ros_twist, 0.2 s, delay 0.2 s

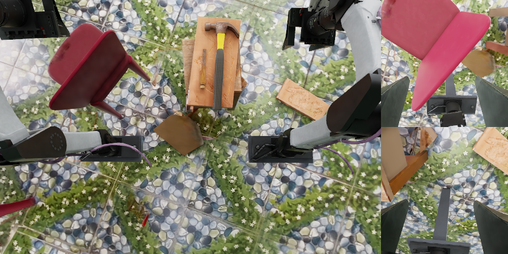R 328 -332 481, 23 8 -97, -1 -100 -8, 87. L 281 358 673, 48 0 -88, 2 -100 1, 87. Camera 4 -10 1161, 9 4 -100, 0 -100 -4

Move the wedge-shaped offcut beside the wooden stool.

right_twist: {linear: {x: 0.003, y: 0.039, z: -0.299}, angular: {x: 0.11, y: 0.17, z: -0.09}}
right_gripper: {position: 0.087}
left_twist: {linear: {x: 0.000, y: 0.000, z: 0.000}, angular: {x: 0.00, y: 0.00, z: 0.00}}
left_gripper: {position: 0.087}
